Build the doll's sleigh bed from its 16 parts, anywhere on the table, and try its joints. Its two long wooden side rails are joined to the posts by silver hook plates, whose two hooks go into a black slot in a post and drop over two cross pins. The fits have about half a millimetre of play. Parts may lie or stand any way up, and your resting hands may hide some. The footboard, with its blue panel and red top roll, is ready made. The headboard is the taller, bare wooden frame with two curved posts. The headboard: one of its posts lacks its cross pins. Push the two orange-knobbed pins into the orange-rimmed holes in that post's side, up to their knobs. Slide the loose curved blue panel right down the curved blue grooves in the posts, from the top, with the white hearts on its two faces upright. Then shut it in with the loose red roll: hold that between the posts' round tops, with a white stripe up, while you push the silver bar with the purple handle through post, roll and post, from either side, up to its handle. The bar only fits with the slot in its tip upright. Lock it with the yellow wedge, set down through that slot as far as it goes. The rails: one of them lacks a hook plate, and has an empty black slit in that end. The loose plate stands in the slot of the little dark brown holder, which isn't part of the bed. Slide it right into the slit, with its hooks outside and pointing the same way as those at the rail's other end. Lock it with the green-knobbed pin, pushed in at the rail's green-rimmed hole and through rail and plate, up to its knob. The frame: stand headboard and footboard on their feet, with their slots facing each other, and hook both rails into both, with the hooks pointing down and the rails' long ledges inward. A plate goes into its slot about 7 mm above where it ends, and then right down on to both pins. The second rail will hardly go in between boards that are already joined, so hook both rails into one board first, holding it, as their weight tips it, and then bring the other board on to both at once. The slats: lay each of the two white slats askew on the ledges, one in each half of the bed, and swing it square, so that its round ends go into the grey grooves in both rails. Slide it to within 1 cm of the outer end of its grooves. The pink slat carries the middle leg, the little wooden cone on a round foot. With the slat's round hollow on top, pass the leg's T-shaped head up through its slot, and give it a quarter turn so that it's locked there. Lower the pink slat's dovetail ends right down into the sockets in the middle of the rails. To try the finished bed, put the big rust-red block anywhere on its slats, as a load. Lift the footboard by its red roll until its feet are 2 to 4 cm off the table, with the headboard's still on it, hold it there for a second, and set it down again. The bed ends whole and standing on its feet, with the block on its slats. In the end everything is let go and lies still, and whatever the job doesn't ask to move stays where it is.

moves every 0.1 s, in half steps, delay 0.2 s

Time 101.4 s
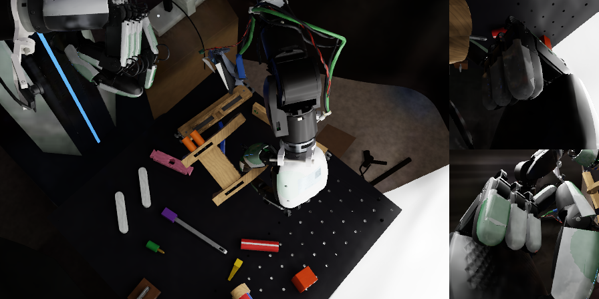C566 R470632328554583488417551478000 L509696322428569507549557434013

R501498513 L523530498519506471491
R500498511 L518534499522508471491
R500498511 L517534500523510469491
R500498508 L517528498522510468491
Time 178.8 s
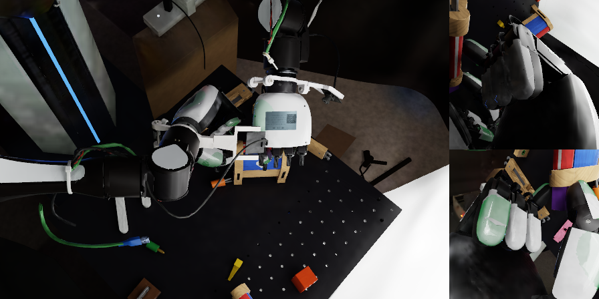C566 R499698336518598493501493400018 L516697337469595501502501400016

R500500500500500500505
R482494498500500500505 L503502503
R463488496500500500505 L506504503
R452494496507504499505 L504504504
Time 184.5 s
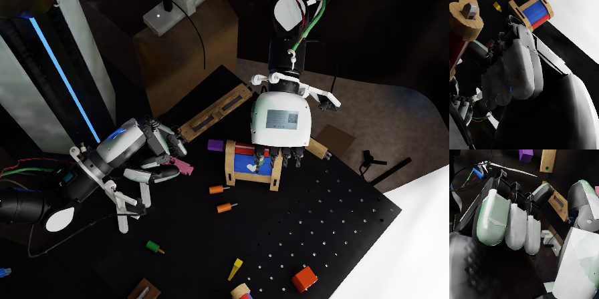C566 R473706332561574527459559430020 L512697335455589495500494400016

R471474453503502497505 L503496494494500514490
R475476460503502497505 L504498496495500513490
R481478466504500496505 L504498496496498510490
R485480476504500496505 L503498494496498507490
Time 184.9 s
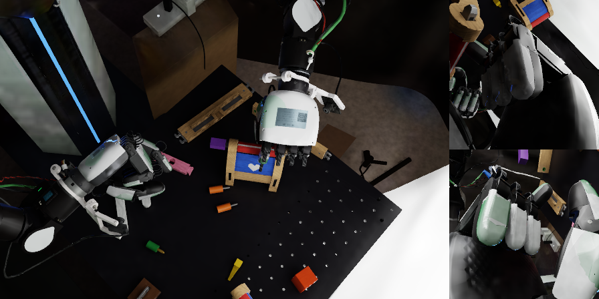C566 R467705323561575526459558430021 L513697336448585493499492400016

R488480478504500496505 L503500494497498508490
R489480483 L506500494497498508490
R490480484 L507500496497498506490
R492480486 L507502496498498504490
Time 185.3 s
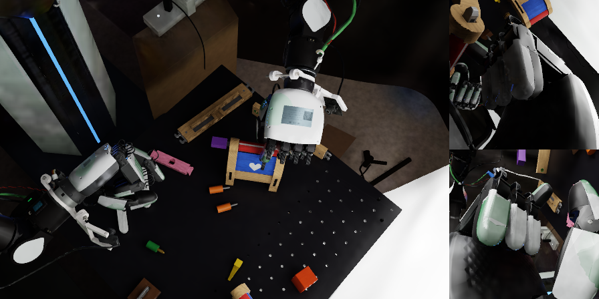C566 R464704319561575526459558430021 L514697336443582491499489401016

R490480487 L507502496498498504490
R490480487 L507504496498498504490
R495482491 L506504494
R499482496 L503504494
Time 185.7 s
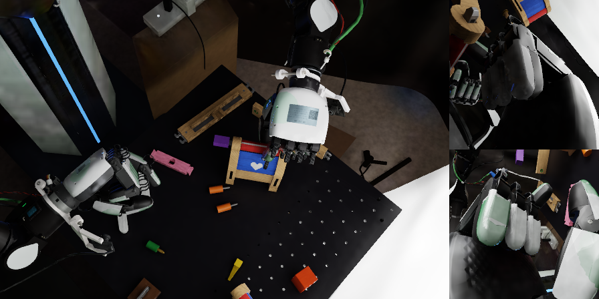C566 R463703316561575526459558430021 L515697336440580490499487401016

R499484499 L503504494
R500482500 L503504494
R500482500 L503504494
R500482500 L503504497
R500488500 L504502499
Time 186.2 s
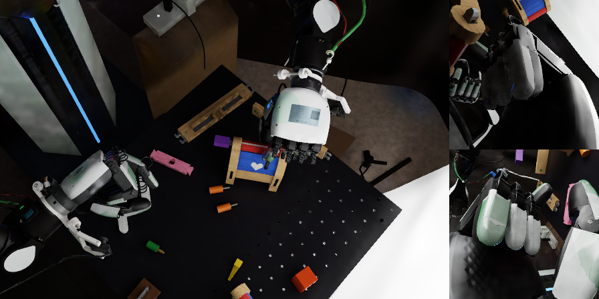C566 R462703315561575526459558430021 L515697336439579490499487401016

R500492500 L504502499
L503502500
L504502502
L504502502
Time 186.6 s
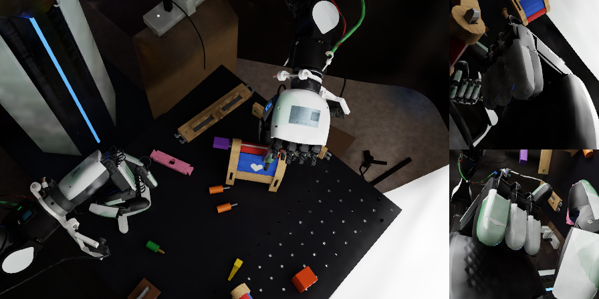C566 R462702315562574527460560431021 L515697335439578490500487401016

L504502502
L504502502
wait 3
R508506503494496503500
R515512507489490503500
R527516508483482502500
R534518504479480504500
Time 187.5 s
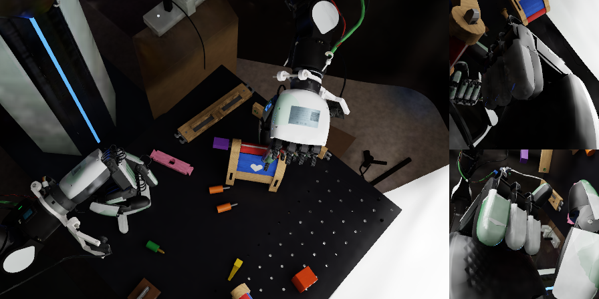C566 R462702316561574528461558429021 L515697335439579490500487401016

R542518504476478504500
R547518505474476505500
R551518507473476504500
R552516508473476501500
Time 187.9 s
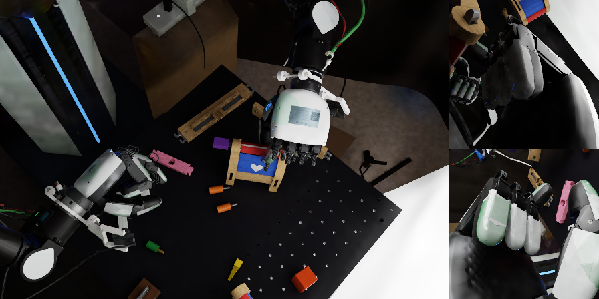C566 R467706318552581526471546416021 L515697335439579490500487401016

R552516511473474501500
R555516514473474504500
R556514515474474502500
R556510518474474502500
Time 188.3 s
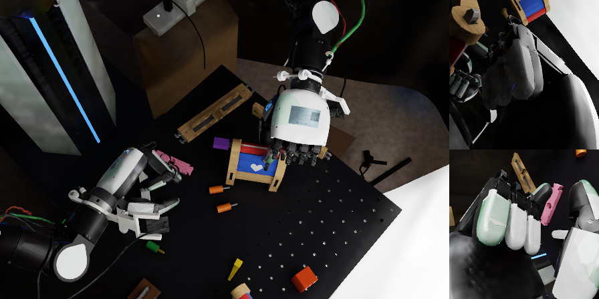C566 R474710320544588519486528405021 L515697335439579490500487401016

R555512520476474504500
R555512523477474502500
R541506519486484500500
R534508518489486500500
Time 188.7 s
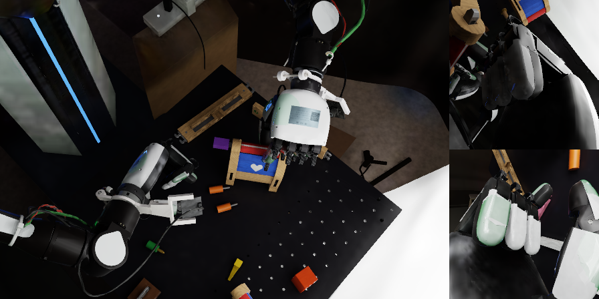C566 R482714322537592509502509400021 L515697335439579490500487401016

R527514513489488503500
R527516508489488503500
R521506510494492500500
R514508509
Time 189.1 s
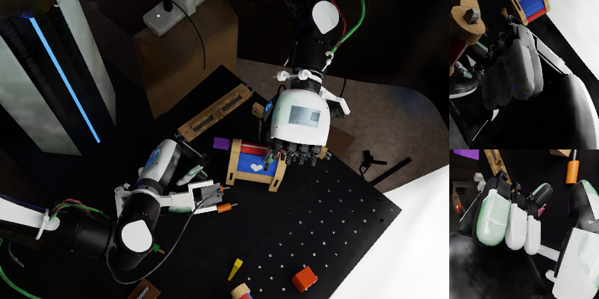C566 R487716323535594504511500401021 L515697335439579490500487401016

R508514506
R506518503
R504520502497498500500
R504518502
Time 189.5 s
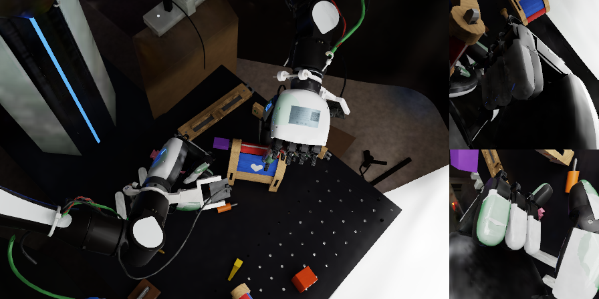C566 R489717325535594503514499401021 L515697335439579490500487401016

R506514500
R504510502
R504506502
hold
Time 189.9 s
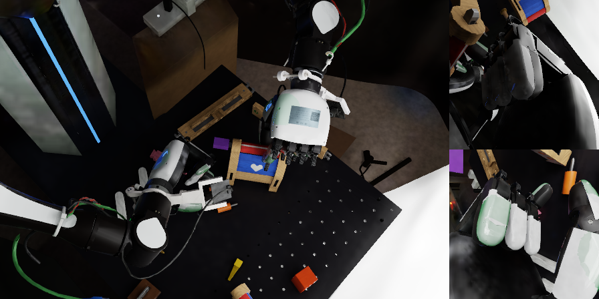C566 R489720325535594503514498401021 L515697335439579490500487401016

hold
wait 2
R504510499501500501500
R506518500
R507522502
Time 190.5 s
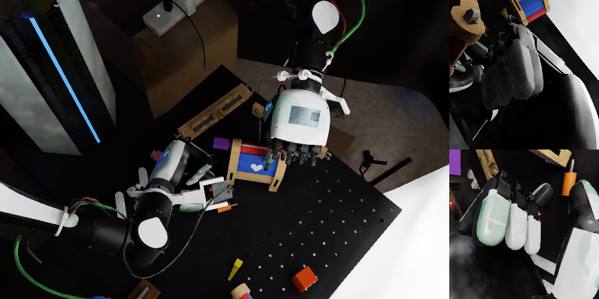C566 R490721325535594503514498401021 L515697335439579490500487401016

R504516504501498501500
R504512504501498501496
R506512503
R504512502
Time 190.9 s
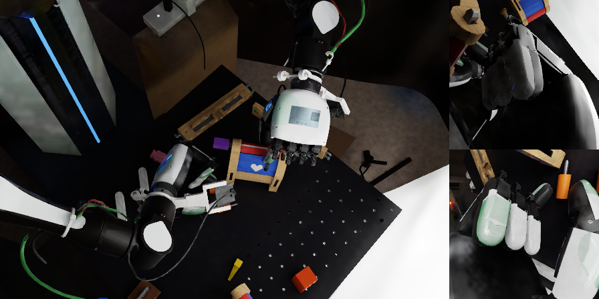C566 R491724325534594503515498401021 L515697335439579490500487401016

R501510501
R500508503
R500510503
R500512503
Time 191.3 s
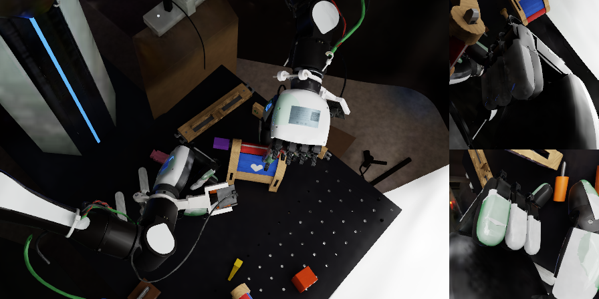C566 R491725325534594504515499401021 L515697335439579490500487401016

R500512503501498501494
R500510503500498503494
R498510504499500501490
R498510507499500501491
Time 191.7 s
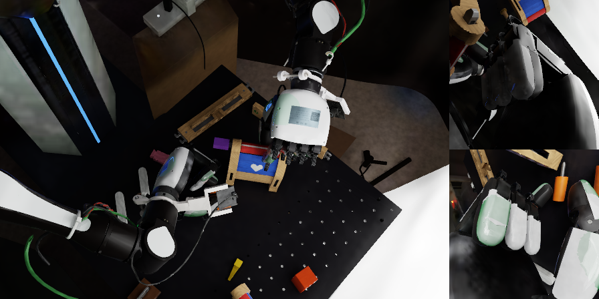C566 R491725324535594506516500401019 L515697335439579490500487401016

R497510508499500501492
R497508511500498503495
R496506507500498503495
R496506507500498503495
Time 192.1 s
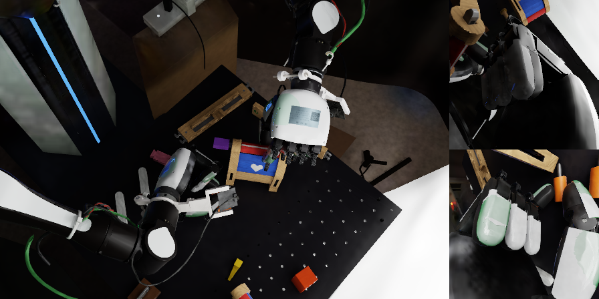C566 R492725324535594505514499401011 L515697335439579490500487401016

R496506507499498501504
R497506506
R497504506
R496504501
R496504501
R496504501
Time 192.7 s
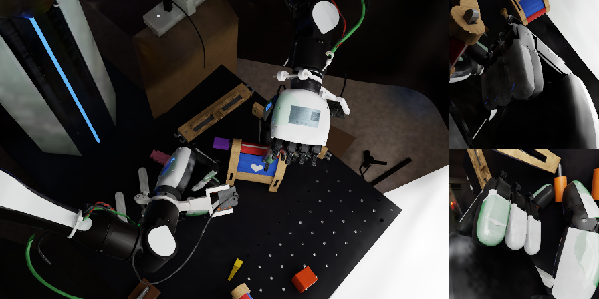C566 R492725324535594505515499401011 L515697335439579490500487401016

R496504501
R496504501
R496504501
R496504501
R496504501
R496504501
R496504501
R492494497501500501500
R487484493501502499500
R485484495507508499500
R482484495514512500500
R483484494521518499500
R486482494527522499500
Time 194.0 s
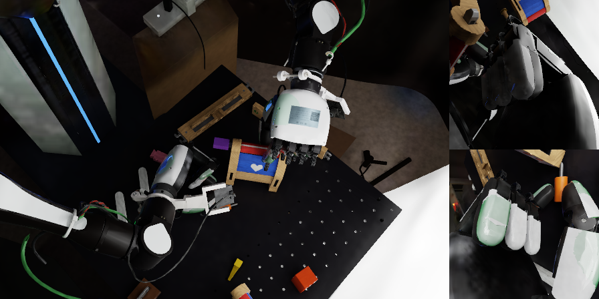C566 R490725326534594506512502401010 L515697335439579490500487401016

R489484491530526499500 L496502501499500499490
R493482487530528499500 L490504501499500496490
R496482487530530499500 L487504501502500496490
R497482489528530498504 L490504501502498496490
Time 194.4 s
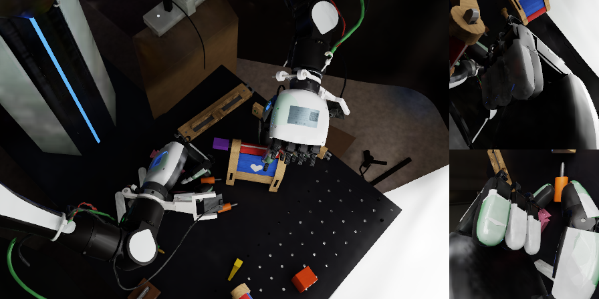C566 R487725329534592521500522402010 L515697335440580489499486401016

R502482490528530498500 L491504503500498494490
R503482492530528499500 L491506503500498494490
R506480492526524498500 L494504503
R506482492521520499500 L494504503
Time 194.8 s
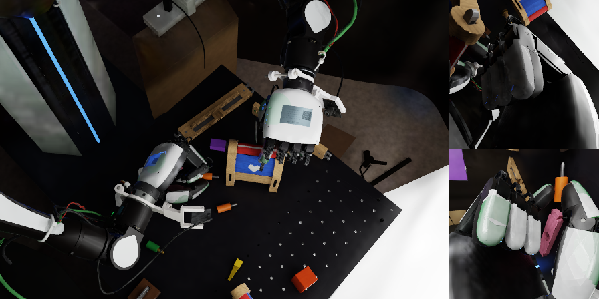C566 R486723331537586534483542411010 L513698335444582489498485401016

R506482494518518499500 L496504501
R509480492516518496500 L496504501
R509482489516516496500 L496504501
R509484483509512497500 L494504500
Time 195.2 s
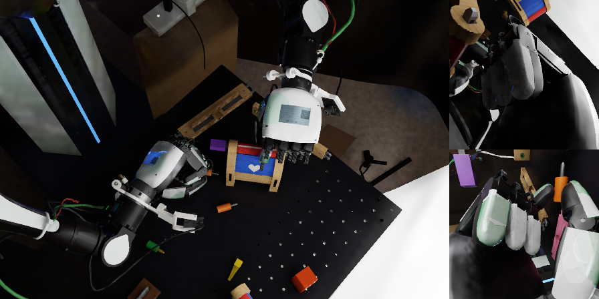C566 R485723334540581542472555421010 L513698335445583488499485401015

R510484479502508496500 L494504500
R512484480500506494500 L494504500
R512484478497506494500 L496504501
R512484478497506494500 L496504501
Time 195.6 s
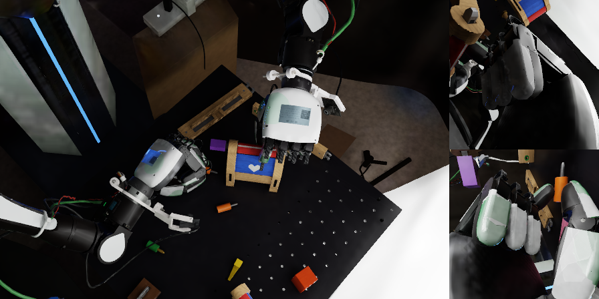C566 R485722334541579545469559425010 L513698335445583488499485401015

R513482476499506496500 L494504500
R510486482 L496504501
R506490486 L496504501
R503496492 L496504501
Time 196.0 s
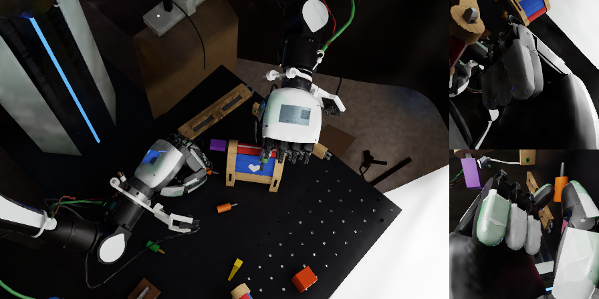C566 R486722333543579545468559426010 L513698335445583488499485401015

R502498496 L496504501
L496504501
L496504501
L496504501
R503500500499492496500 L496504501
R506500497499484493500 L496504501
R510498493499484490500 L496504501
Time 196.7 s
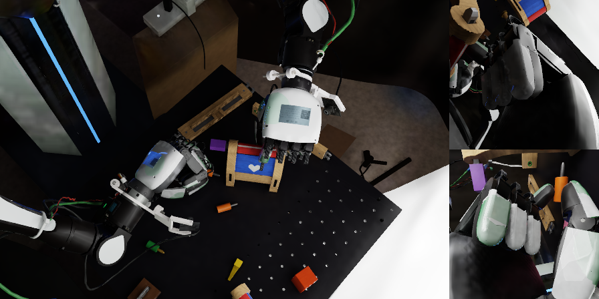C566 R486721332544579544469559426010 L513698335445583488499485401015

R513498496499484490500 L496504501
R507500502500490494500 L494504500
R506502503 L496504501
R503502506 L496504501
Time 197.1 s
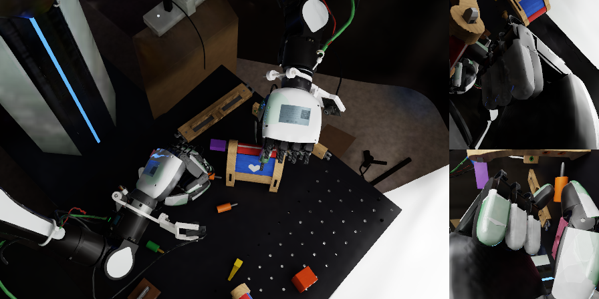C566 R487720330543577547479559422010 L513698335445583488499485401015

R500502506 L496504501
R498500504 L496504501
R500500503 L496504501
L496504501
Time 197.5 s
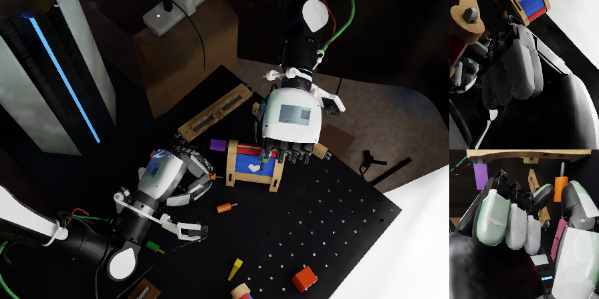C566 R488720330543577547480559422010 L513698335445583488499485401015

L494504500
L496504501
L496504501
L496504501
L496504501
L496504501
R504500502 L496504501
R510500502 L496504501
R508500503 L496504501
R504500502 L496504501
L496504501
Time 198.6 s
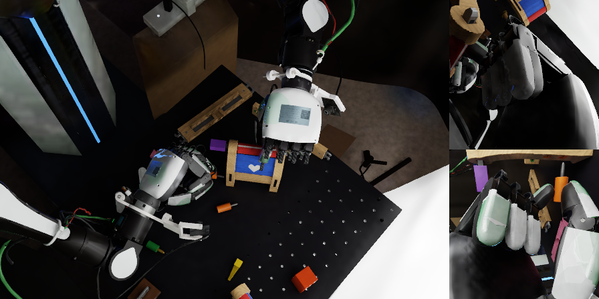C566 R488720331543577548480560422009 L513698335445583488499485401015

L496504501
L496504501
L496504501
L496504501
L496504501
L494504500
L496504501
L496504501
L496504501
L496504501
R503500500 L496504501
R504498499 L496504501
R507498499 L496504501
R510498499 L496504501
R511500500 L494504500
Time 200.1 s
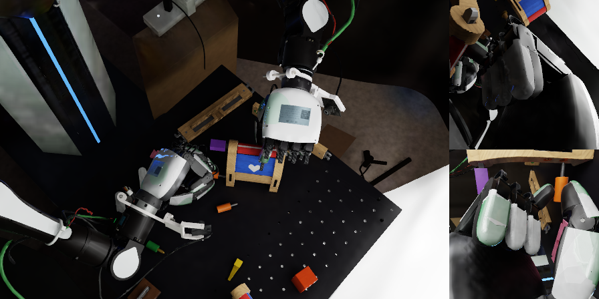C566 R489720330543577548480560422009 L513698335445583488499485401015

R511500500 L494504500
R507500502 L496504501
L496504501
L496504501
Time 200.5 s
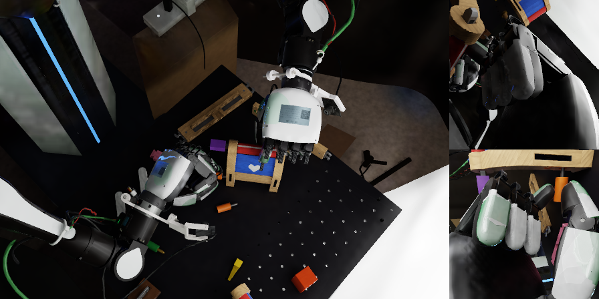C566 R491720330543577548480560422009 L513698335445583488499485401015

L496504501
L496504501
L496504501
L496504501
L496504501
L496504501
L496504501
L496504501
L496504501
L496504501
R506500500 L496504501
R510500499 L496504501
R514500498 L496504501
R514500498 L496504501
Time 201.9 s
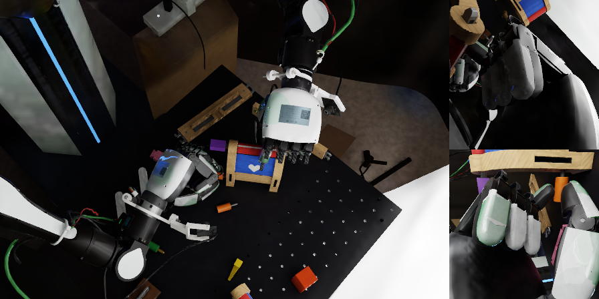C566 R492720330543577548480560422009 L513698335445583488499485401015

R510500499 L496504501
R507500499 L496504501
R506500500 L496504501
R506500500 L496504501
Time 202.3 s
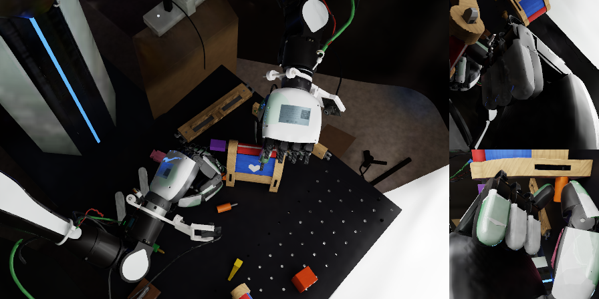C566 R493720330543577548481560422009 L513698335445583488499485401015

R506500500 L496504501
R506500500 L496504501
R504500502 L496504501
L496504501
L494504500
L494504500
L494504500
L494504500
L494504500
R501500499500500500519 L493504501
R501500499500500500519 L493504501
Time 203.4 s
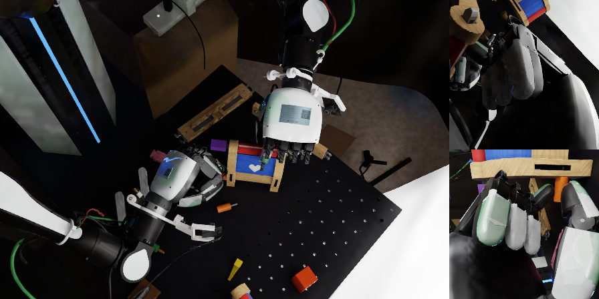C566 R493720330543577548481560422009 L514698335446583488499485401015

R501500499500500500512 L493504501
R493498501501496499509 L493504501
R490498496500498500507 L492504500
R493500496500500500506 L493504501
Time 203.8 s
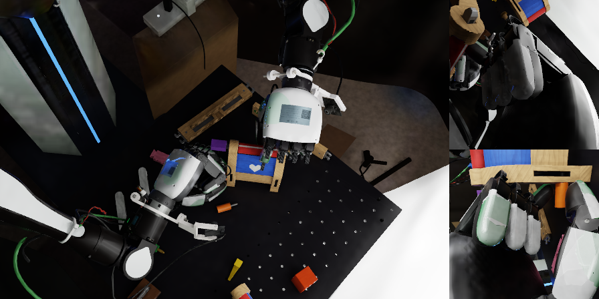C566 R495720330543576548480560422016 L514698335446583488499485401015

R496500496500500500505 L493504501
R496500498500500500505 L493504501
R499500499500500500505 L493504501
R499500499500500500505 L493504501
R500500500500500500505 L493504501
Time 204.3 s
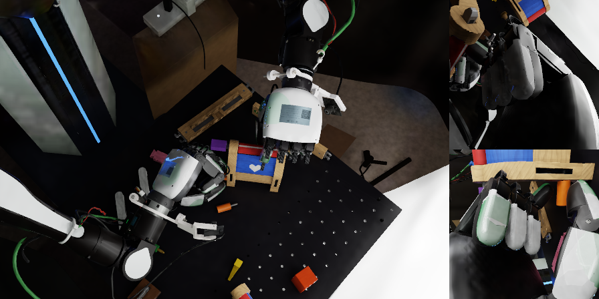C566 R494720330544576548481560422018 L514698335446583488499485401015

R500500500500500500505 L493504501
R500500500500500500505 L493504501
R500500500500500500505 L493504501
R500500500500500500505 L493504501
L493504501
L493504501
L493504501
L493504501
L493504501
L493504501
R487502501 L493504501
R473502504 L493504501
R469500502499498501505 L493504501
R469496499496498501505 L493504501
R485486487486494500505 L493504501
